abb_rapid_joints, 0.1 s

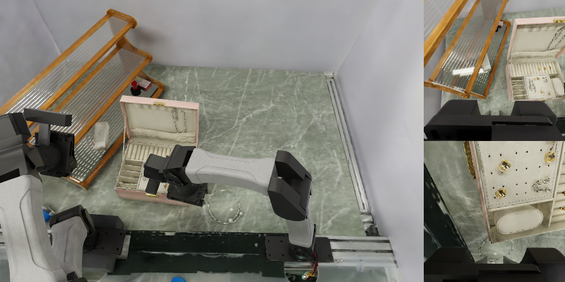R joints 72 112 91 -72 8 -5, 125 -16 87, 12 -8 -99, 96 -23 14, 30. L joints 28 38 49 -68 21 28, 147 326 239, 62 -11 -77, -16 -99 1, 16. Camera -183 -2 922, 52 -3 -85, 1 -100 4
T_ROB_R: MoveAbsJ [71.7,111.6,91.2,-72.1,8.1,-4.9], vmax, fine, tool0;
T_ROB_R: g_MoveTo 29.6;
T_ROB_L: MoveAbsJ [28.4,37.9,49.4,-67.5,21.3,27.9], vmax, fine, tool0;
T_ROB_L: g_MoveTo 15.9;

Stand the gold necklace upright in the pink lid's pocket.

T_ROB_R: MoveAbsJ [74.1,106.4,85.2,-72.8,8.6,-16.0], vmax, fine, tool0;
T_ROB_R: g_MoveTo 29.3;
T_ROB_L: g_MoveTo 16.3;
